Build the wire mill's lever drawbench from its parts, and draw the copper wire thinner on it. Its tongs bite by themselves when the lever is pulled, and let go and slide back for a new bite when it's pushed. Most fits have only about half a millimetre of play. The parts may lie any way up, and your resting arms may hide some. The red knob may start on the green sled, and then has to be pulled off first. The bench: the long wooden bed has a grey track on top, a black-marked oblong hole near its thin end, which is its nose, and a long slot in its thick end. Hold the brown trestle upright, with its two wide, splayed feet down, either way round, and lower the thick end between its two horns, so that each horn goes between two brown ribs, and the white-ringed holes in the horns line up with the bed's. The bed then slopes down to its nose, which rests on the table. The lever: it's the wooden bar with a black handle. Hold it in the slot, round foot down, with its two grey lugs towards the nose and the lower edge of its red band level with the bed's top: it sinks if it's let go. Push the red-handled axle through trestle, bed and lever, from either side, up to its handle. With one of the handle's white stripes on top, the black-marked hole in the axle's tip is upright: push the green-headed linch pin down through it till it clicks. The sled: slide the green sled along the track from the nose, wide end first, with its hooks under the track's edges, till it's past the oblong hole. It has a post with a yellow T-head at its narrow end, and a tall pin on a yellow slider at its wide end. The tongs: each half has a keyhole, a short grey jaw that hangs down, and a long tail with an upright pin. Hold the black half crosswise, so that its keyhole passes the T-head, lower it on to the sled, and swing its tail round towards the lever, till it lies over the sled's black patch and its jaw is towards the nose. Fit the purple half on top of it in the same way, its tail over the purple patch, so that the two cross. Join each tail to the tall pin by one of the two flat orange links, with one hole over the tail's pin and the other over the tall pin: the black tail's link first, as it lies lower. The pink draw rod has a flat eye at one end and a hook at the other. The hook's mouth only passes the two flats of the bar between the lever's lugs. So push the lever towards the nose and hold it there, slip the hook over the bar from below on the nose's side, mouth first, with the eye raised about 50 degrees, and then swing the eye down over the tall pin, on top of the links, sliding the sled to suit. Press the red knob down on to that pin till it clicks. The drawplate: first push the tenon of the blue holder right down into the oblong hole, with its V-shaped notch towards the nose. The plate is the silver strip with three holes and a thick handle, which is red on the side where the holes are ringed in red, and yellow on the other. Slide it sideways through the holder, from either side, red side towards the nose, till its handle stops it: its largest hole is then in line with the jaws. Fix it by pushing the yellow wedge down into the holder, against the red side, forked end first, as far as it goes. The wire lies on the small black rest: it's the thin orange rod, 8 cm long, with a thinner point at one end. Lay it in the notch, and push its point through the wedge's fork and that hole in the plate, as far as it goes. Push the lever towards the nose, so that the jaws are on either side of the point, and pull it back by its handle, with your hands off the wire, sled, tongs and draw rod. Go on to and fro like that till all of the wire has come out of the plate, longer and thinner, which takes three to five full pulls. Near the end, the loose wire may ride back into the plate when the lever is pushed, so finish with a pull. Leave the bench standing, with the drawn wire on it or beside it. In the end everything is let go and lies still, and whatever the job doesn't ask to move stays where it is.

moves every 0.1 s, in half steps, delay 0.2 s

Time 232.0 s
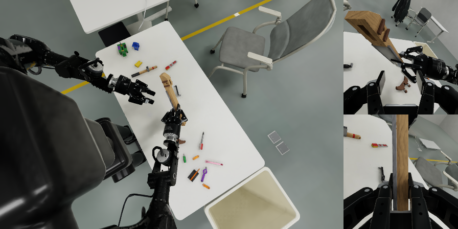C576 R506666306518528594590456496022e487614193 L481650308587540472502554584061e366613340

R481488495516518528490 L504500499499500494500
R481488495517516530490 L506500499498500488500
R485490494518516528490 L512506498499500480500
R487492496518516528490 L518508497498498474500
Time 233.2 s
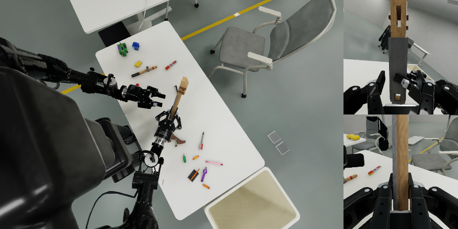C576 R504663301538515591591508460022e474622189 L493653306596501473522551583061e376625329

R492498501505502505490 L519500495498498488500
R492498501505502505490 L518498495499498490500
R492498503505500505490 L518498495499500490500
R492498503 L512496498501500492500e524500511
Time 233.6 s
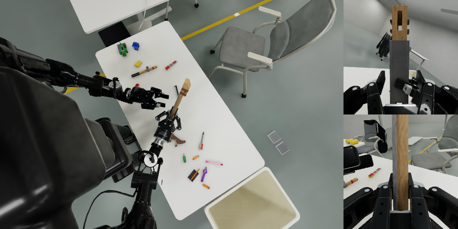C576 R505663301540514591590513458022e473623189 L496653306596492475526549583061e381628326

R492498503 L512498500501498492500e524500513
R492498503502500502490 L514498502501498492500
R492498503 L512498500
R494498503 L508496499499500496500
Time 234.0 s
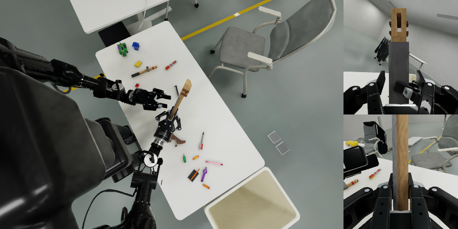C576 R505663301541513590589516458022e472623190 L499653305596487475528548583061e386629326

R496498501e510496502 L504498501e516496514
Re510496502 L504498501e514496514
L503498504
L503498504
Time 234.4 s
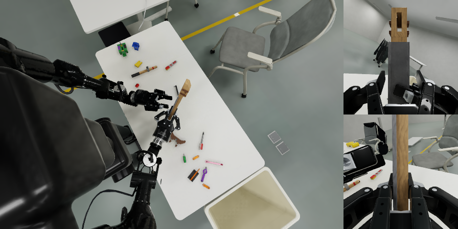C576 R504663301541513590589517458022e473623190 L500653304596484476529548583061e388629326

hold
hold
hold
hold
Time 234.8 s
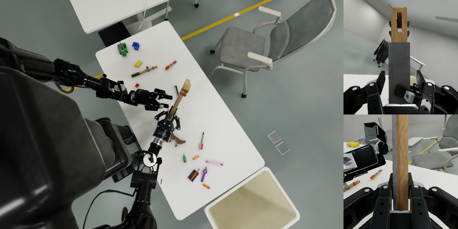C576 R504662301540513591589516458022e473623190 L500653305596484475529547583061e389629327

hold
hold
L506498499
L510498499500500498500
L512498496
